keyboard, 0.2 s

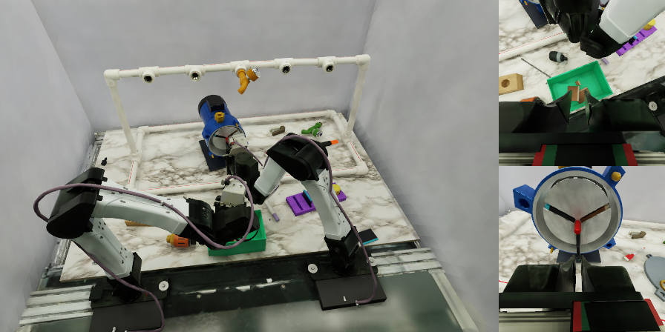R -70 783 860, -33 1 94, 94 -2 33, 6. L -43 749 546, 21 50 84, 97 -1 -24, 26. Camera 886, 0 70 72, 100 0 0

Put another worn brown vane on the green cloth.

R> a1 f1 w5 x6
